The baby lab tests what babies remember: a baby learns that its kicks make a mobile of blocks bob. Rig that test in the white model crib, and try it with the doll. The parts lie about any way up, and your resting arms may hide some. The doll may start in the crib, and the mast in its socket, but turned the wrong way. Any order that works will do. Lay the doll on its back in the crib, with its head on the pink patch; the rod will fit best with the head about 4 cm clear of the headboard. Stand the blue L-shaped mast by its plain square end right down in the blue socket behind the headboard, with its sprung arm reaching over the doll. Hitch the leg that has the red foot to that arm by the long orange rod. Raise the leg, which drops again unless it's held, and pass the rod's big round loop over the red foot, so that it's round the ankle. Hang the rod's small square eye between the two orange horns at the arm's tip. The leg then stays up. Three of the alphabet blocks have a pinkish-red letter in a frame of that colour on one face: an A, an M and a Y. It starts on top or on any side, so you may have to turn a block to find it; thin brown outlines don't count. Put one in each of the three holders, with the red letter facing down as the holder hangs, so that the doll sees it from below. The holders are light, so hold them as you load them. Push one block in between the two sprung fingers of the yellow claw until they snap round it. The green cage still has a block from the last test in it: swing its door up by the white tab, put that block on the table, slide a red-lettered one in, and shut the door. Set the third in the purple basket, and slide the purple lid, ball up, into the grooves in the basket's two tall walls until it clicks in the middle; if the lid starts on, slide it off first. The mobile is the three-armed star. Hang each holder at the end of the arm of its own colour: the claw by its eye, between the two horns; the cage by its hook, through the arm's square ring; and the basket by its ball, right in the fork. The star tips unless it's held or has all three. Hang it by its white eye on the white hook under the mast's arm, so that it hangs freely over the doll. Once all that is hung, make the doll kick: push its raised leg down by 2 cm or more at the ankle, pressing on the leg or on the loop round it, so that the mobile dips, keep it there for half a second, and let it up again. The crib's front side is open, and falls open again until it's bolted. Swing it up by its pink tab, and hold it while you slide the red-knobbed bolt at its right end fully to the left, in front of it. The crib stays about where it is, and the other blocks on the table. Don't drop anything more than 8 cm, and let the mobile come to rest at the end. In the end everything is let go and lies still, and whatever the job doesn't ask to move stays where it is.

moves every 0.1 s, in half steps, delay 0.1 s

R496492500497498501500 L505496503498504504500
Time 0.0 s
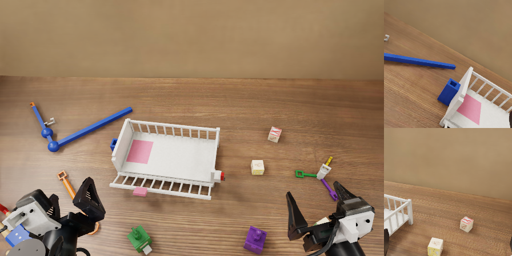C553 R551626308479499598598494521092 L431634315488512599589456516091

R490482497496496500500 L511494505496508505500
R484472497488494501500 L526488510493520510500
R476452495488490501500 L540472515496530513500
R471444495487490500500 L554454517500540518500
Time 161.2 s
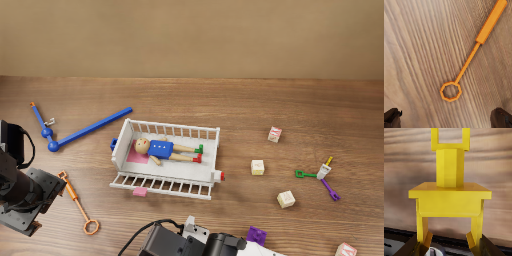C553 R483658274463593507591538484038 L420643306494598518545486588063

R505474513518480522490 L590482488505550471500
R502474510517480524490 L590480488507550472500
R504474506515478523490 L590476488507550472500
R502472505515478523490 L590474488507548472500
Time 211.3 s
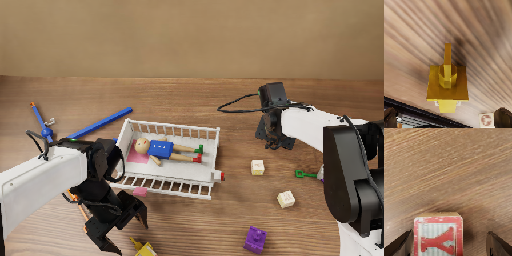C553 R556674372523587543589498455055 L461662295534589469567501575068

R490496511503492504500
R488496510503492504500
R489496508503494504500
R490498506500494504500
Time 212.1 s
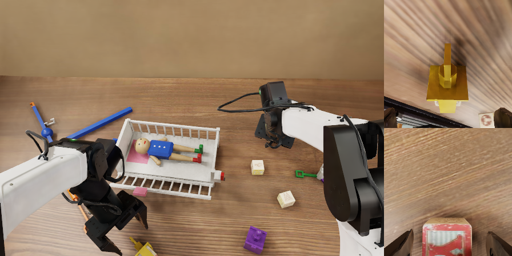C553 R555673373520587545591500458055 L461662295534589469567501575068

hold
hold
R501500498500502500463
R501500498500502500463
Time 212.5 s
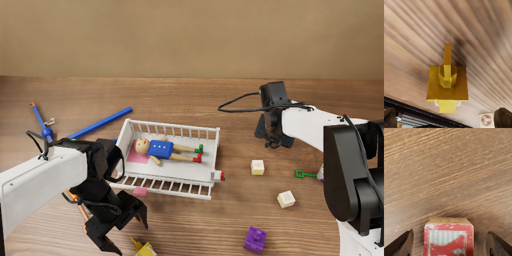C553 R554673373520587545591500458036 L461662295534589469567501575068

R501500498500502500482
R501500498500502500489
R501500498500502500489
R501500498500502500489
R498472504504502502490 L505492504505502498485
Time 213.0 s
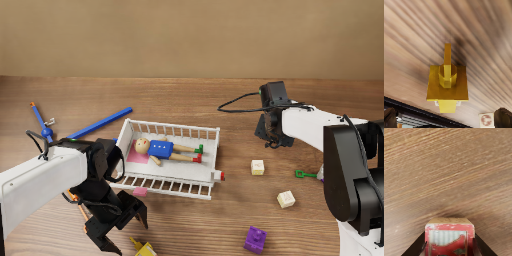C553 R554673373520587545591500458029 L461662295534589469567501575068

R497442512507502503490 L506482510512502494485
R486420506504502511490 L513468520521506488492
R476398504504504520490 L518458527529510485500
R461392494502506532490 L522452528534512481500
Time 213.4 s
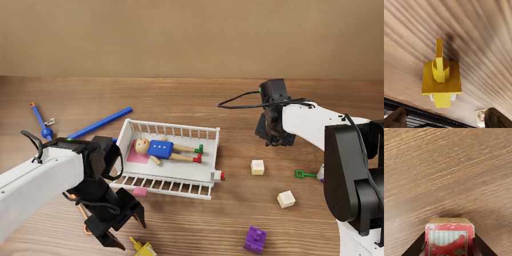C553 R553669371518591538590501457029 L462657297538590477568490573054

R451392487500506542490 L524450529535514479500
R442400478497508547490 L525450530536516477500
R439406475493508550490 L527450531536518475500
R439410470493510552490 L527448531536518475500
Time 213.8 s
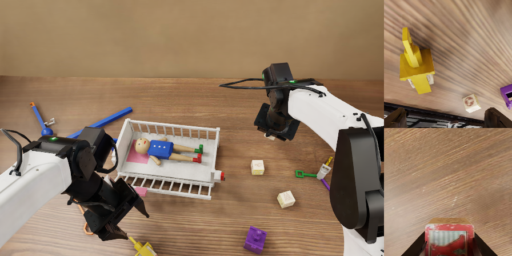C553 R547660366503595530587512453029 L465650301545589488570473566054

R436408471493510552490 L527446531536518475500
R435406469492510554490 L527444531536518475500
R435404469492510554490 L527444531537518474500
R435404464492510554490 L529444532539518474500
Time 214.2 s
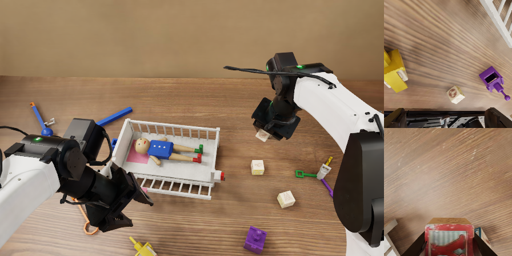C553 R539652360483597520580525445029 L468642305555584500570454554054

R436402462492510554490 L530444530539518474500
R435402460489508555490 L528442529537518474500
R435402460489508555490 L528440529537518474500
R435402460489508555490 L528440529537518474500
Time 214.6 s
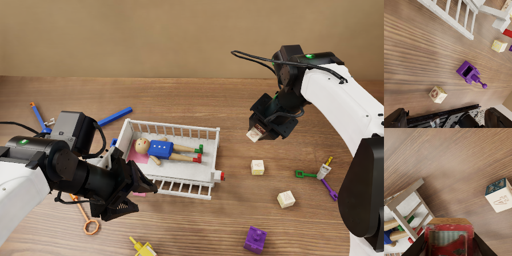C553 R531644353462592511569536437029 L472634310565575511567436538054

R434402457487510554490 L530438526539520474500
R431398453487508554490 L530438526539520474500
R431398451487508554490 L530436526539520474500
R430398448485508555490 L528436525537518474500
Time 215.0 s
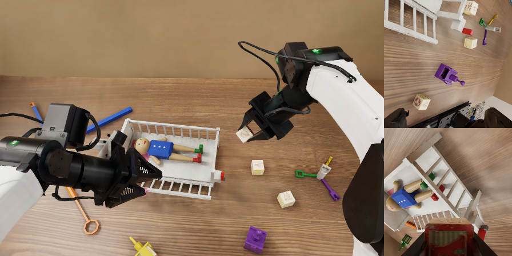C553 R523635347442582505556544429029 L476626315575564519561423519054

R433402441482508556490 L528436525537518474500
R434410435478508554490 L527436522537518474500
R435414433476506555490 L528436520537520474500
R433414432476506555490 L530436517535520475500
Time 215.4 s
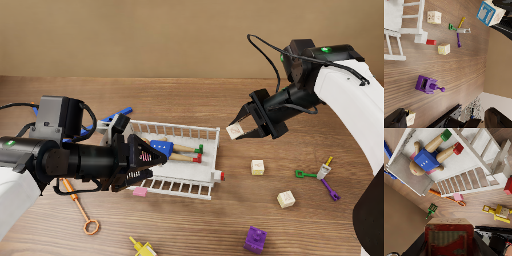C553 R515624341425566502540548422029 L479618320583550524551414499054

R430414433476504555490 L532438516535520475500
R432414429474504554490 L531440515535520475500
R436414427474504554490 L530444512532520475500
R439410437472504553490 L529448510527520476500
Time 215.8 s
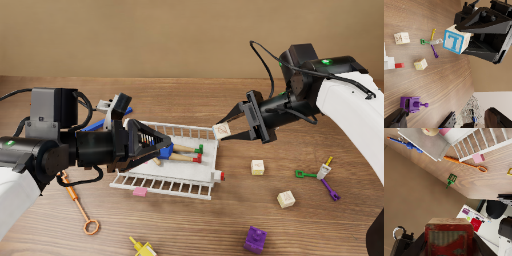C553 R506615335412547503524550417029 L483607325590533527540412475054

R441406447469502554490 L527450509525520476500
R458428458470500539490 L520476501511516483500
R477458456468496525490 L516500494495512491500
R489476463476494513490 L512514494489508495500
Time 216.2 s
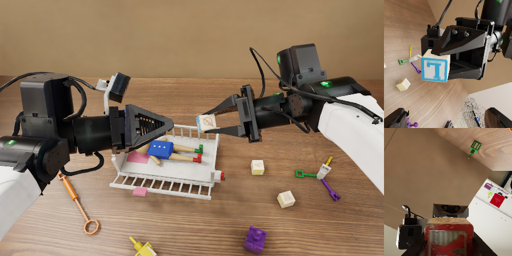C553 R500606332404529503511545412029 L485599326595521525530413460054

R492480470488494510490 L511514496492506498500
R492480471495494506490 L508514497492504498500
R493482474497494505490 L508514497494504499500
R493484477500494504490 L508514497494504499500
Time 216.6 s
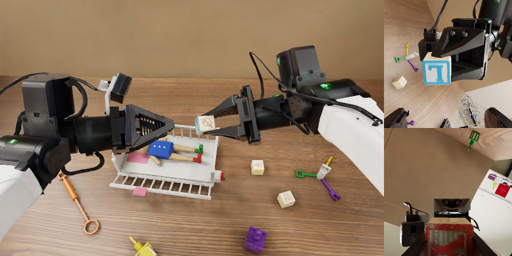C553 R499605331404527501511542410029 L486600326595521524529413461054

R496490485 L505510498
R498496490 L503508499
L501506498
L501504498
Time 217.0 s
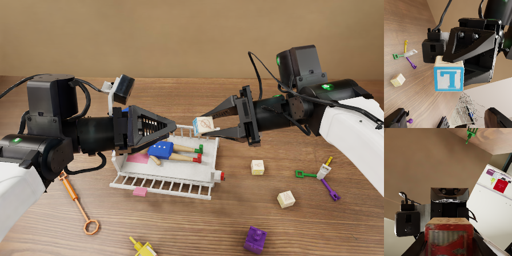C553 R499604329403526499512542410029 L486601326595521522528412462054

L501504498
L500504500
L500504500
hold
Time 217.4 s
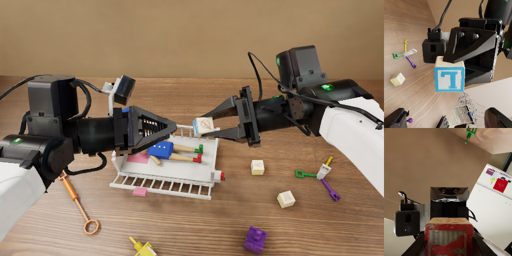C553 R499603329403526499512542410029 L487601326595521522528412462054

hold
hold
hold
L510504503
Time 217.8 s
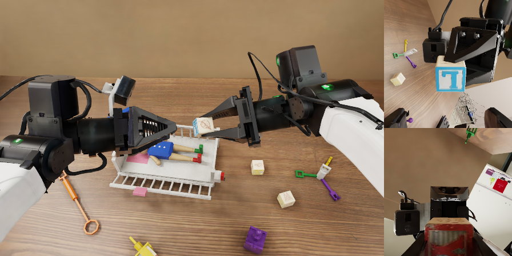C553 R499603329403526499512542410029 L487601326595521522528412462054

L520510505498502499500
L528510507
L530512512493498501500
L519508511495494502500
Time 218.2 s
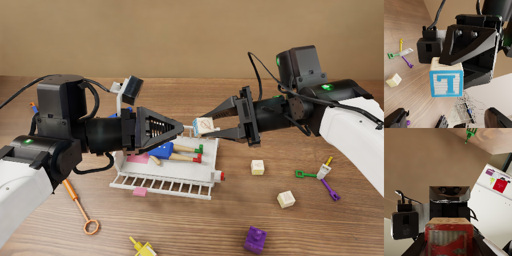C553 R499603329403526499512542410029 L492601326596519518525412460054

L517508515494494504500
L517508515496492505500
L514506516498494504500
L510500516499492502500
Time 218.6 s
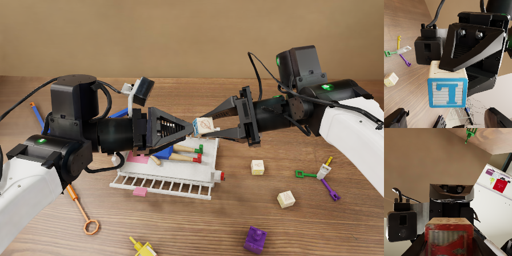C553 R499603329403526499512542410029 L495603326596520518525411462054

L510500516499492502500
L511502514499494502500
L511504514499494502500
L513504515501492503500
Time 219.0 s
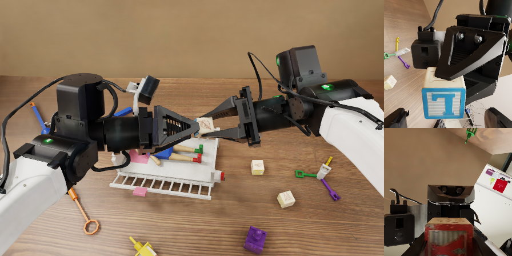C553 R499603329403526499512542410029 L497603327596520518525411462054

L511502514501492503500
L505504513499492502500
L498504513498492504500
L497504512498494504500
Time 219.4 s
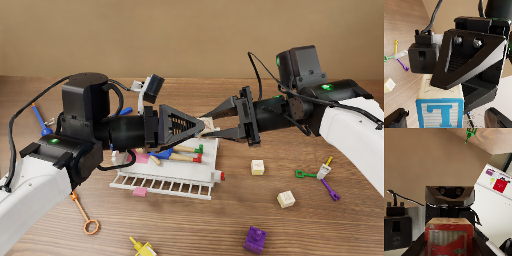C553 R499603329403526499512542410029 L499602327596519519525411461054

L497504510499494502500
L497502510499494502500
L498502508
L499500506
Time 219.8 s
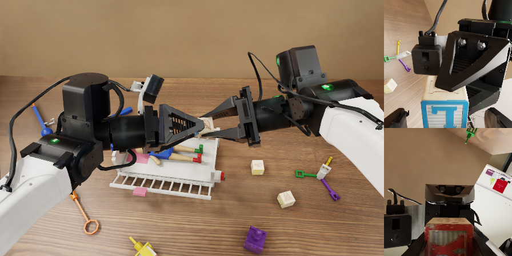C553 R499604329403526499512542410029 L498603328596520521527411463054

hold
hold
hold
hold
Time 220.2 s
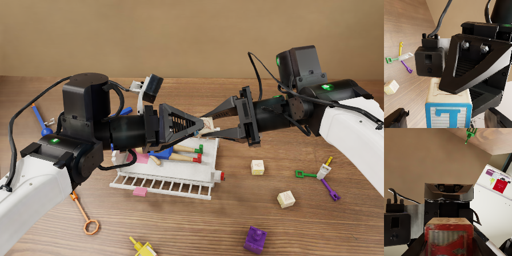C553 R499604329403526499512542410029 L498603329595521522528411463054

hold
L500498500502502501464
L500498500502500501464
L500496500502500501482
L500496500502500501488
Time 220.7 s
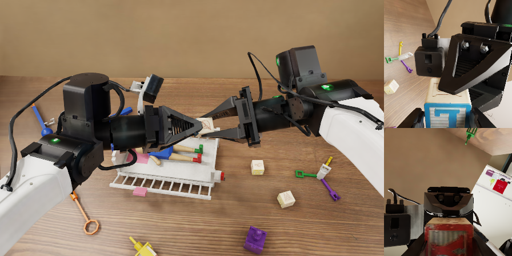C553 R499604329403526500512542410029 L498603329595521521527411463030

L500496500502500501489
L500496500502500501488
hold
hold
hold
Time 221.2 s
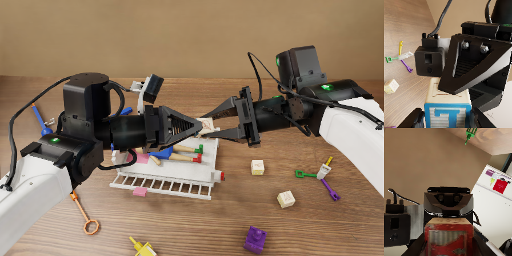C553 R499604329403526499512542410029 L498603328595521521528411464030

hold
R499500502502500501521
R499500502502500501521
R499500502502500501514
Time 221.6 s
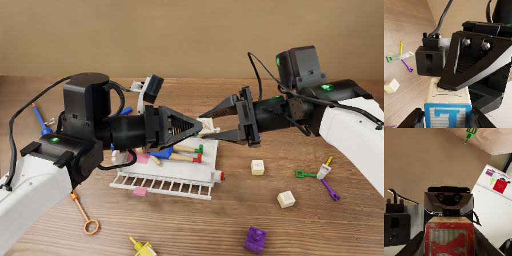C553 R499604329403526500512543410049 L498603329595522522528411464030

L500496500
R511496505502502501500 L500496500
R522492510 L500496500
R531490510 L500496500
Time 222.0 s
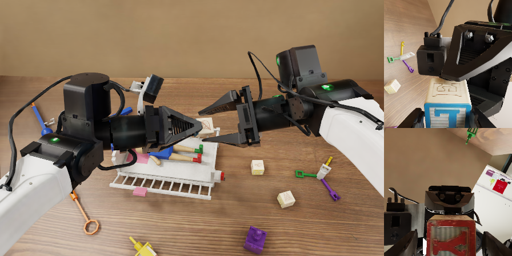C553 R499604328404526499512541410049 L498603329595522522529411464030

R534484512507502503500 L500496500
R526484515512500503500 L500496500
R523488513507500503500
R521488512507498503500 L501496498
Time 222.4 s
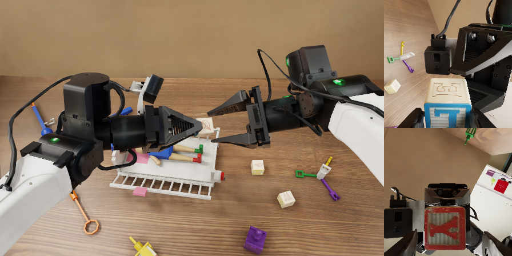C553 R503602328404526500511542410049 L498603329595522522528411463030

R520492514
R519496516
R519500516
R522502515501500503500
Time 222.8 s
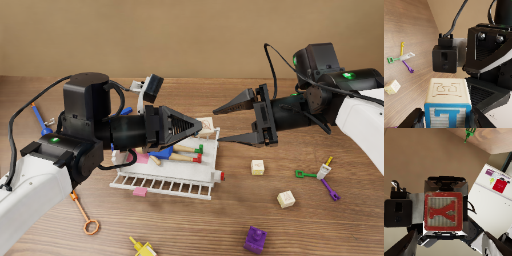C553 R506601327403526500512543410049 L498603329595521522528411463030

R516502517
R509502518
R505504518
R505504518
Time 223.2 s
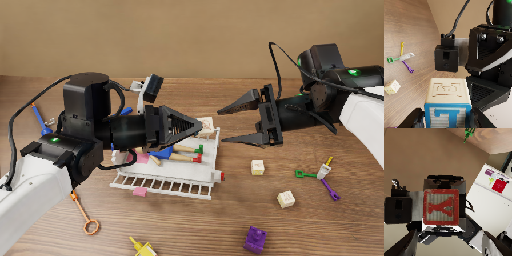C553 R507601327403526500512544411049 L498603329595521522528411463030

R505504518
R505504518
R504504515
R503502508
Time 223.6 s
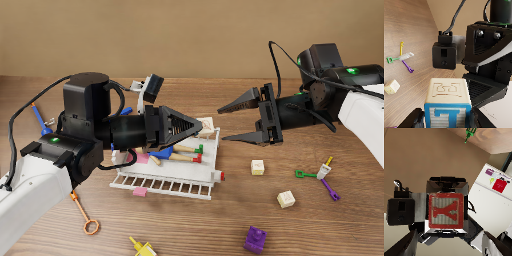C553 R508601328403525500511543411049 L498603329595521521528411463030

R503498504
hold
hold
hold
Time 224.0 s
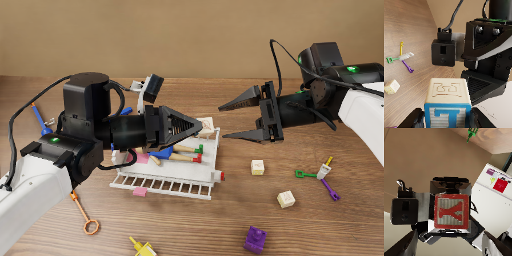C553 R508601329403525500511544411049 L498603329595521521528411463030

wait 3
L501502498501500503490
R502498501 L502506496503502508490
R504496502499502497500 L503526490499502520490
R504494502 L504546487501502530490
R506492501 L503568486505502540490
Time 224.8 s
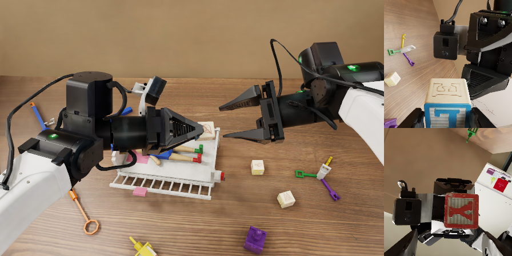C553 R508600329403525500511543410049 L499607324594531517535412468030

R507492499 L500584487506502547490
R508492502503504499500 L498594490507502554490
R508492502 L495600491506502556490
R509492500 L494602490506502556490
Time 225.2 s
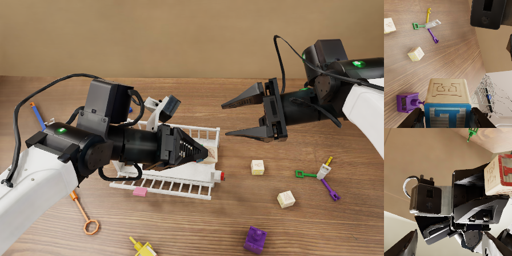C553 R509599329403525501510543410049 L500617319585551512552420469030

R509488495501504498500 L489602490505502558490
R510484498 L488604488502502559490
R511482496 L486604489502502561490
R511478496505504498500 L482602487500502560490
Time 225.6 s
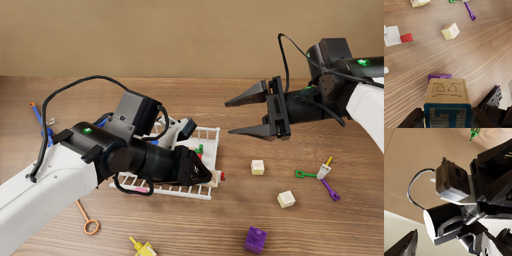C553 R511597330403525503508542410049 L501633313566574507572439467030

R510480498505504498500 L480602486500502560490
R512480494 L479598488500502560490
R512476493503506499500 L478594485500502560490
R513476495505506498500 L477590487501500558490
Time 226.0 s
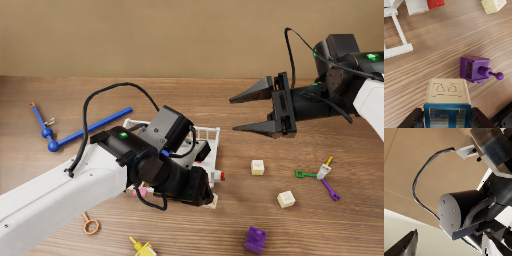C553 R513595330403525504507542409049 L501644309547588502583457465030

R512478493 L475586488500500555490
R512474490 L474580490501498554490
R511472492505504498500 L474576490500496551490
R510476494507504499500 L474570490501496549490
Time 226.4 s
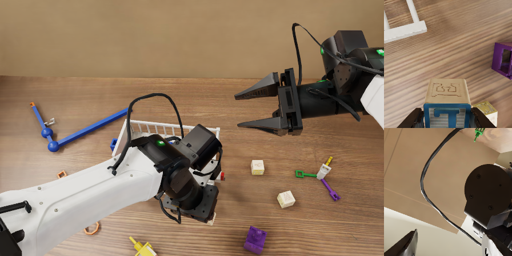C553 R515593330403525507505542409049 L501657305523597499590478462030

R509480491505504498500 L473564491500496547490
R505480489 L474546499503496535490
R505478489 L471542499503496530490
R506476487 L470538497503496526490
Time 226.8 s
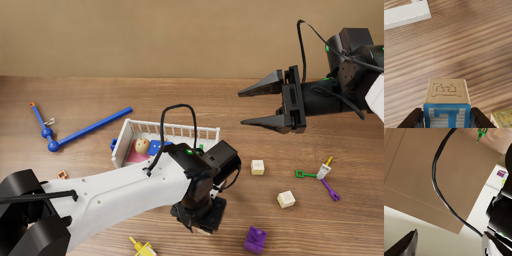C553 R516593331404525508504542409049 L500662303511599499592489462030

R505478489505502498500 L471540495501496525490
R504482491507502499500 L471540495500496522490
R504484491 L471538495499498520490
R505484489 L470540494498498517490
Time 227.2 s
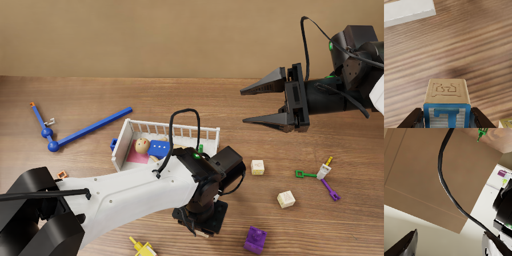C553 R517591331404525509503542409049 L500665303506600499593494463030

R503484488 L470536494498498517490
R503482488 L471538495499498515490
R503482488505502498500 L474542494499498515490
R503482490 L474544494500498513490
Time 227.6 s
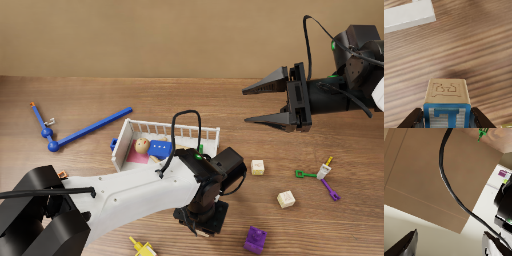C553 R517591330404525509503542409049 L501666304507600501593494463030

R503484490 L468542489498498517490
R501484489 L462538486496498518490
R501484489 L462536486496498518490
R501486489 L464534487496498518490
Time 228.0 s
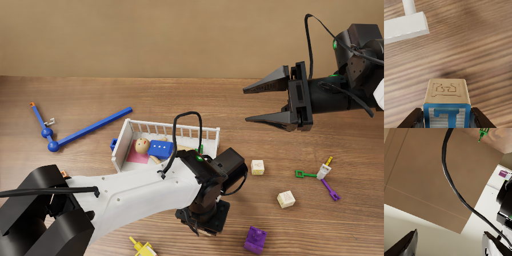C553 R518590330404525509502542409049 L501667304507600501593494463030

R501486489 L464534487496498518490
R501488489 L464534487496498518490
R500490491 L468528489497498514490
R501496494 L478516494498500508490
L485510495
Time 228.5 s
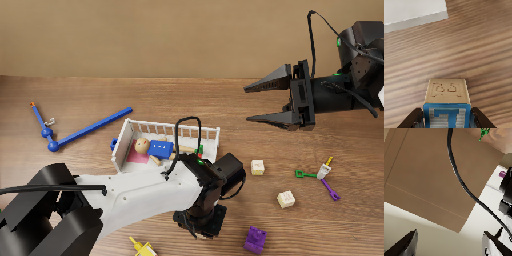C553 R518588329404525510502544410049 L499670303503600500593498464030

R501506503 L487510496
R501506503 L487508496
R501506503 L487508496
R501504503 L487508496
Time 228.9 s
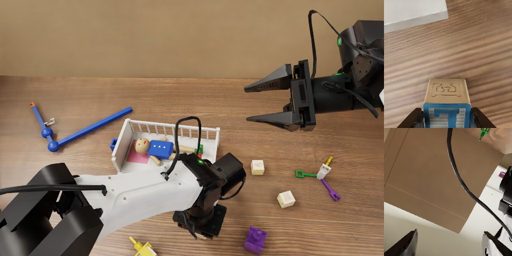C553 R518588329404526510502544410049 L499670303503600500593498463030

R499504502 L488508497
L488508497
L488508497
L488508497
L488508497
L488508497
L488508497
L488508497
L488508497
L488508497
L488508497
L488508497
L487508496500500504530
L488508497500500504530
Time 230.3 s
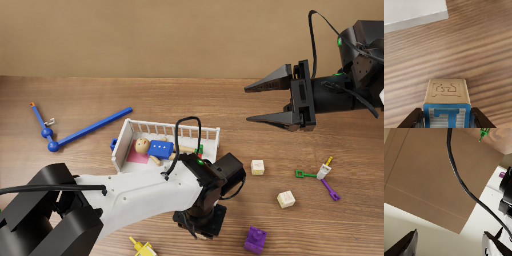C553 R518588329404526510502544410049 L498670303502600500593499463040

L492504498501500503519
L505496504
L505496503
L505496503
